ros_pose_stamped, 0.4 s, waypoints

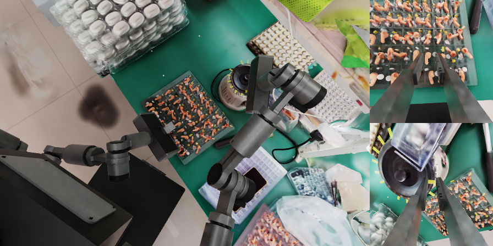R 679 -233 168, 22 10 -97, -87 -42 -24, 13. L 443 -88 80, 49 -26 -83, -40 -92 5, 19. Base. Camera 326 -194 903, 19 12 -98, 53 -85 0
right_pose: {position: {x: 0.6790, y: -0.2333, z: 0.1677}, orientation: {x: -0.840, y: 0.529, z: -0.067, w: 0.103}}
right_gripper: {position: 0.0125}
left_pose: {position: {x: 0.4429, y: -0.0884, z: 0.0797}, orientation: {x: 0.939, y: -0.187, z: 0.279, w: 0.081}}
left_gripper: {position: 0.0185}
base: {forward: 0.0000, left: 0.0000, turn_left: 0.000}

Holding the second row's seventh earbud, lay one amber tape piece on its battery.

right_pose: {position: {x: 0.6767, y: -0.2340, z: 0.1720}, orientation: {x: -0.841, y: 0.527, z: -0.067, w: 0.102}}
right_gripper: {position: 0.0097}
left_pose: {position: {x: 0.4429, y: -0.0886, z: 0.0799}, orientation: {x: 0.938, y: -0.188, z: 0.279, w: 0.081}}
left_gripper: {position: 0.0180}
base: {forward: 0.0000, left: 0.0001, turn_left: 0.000}
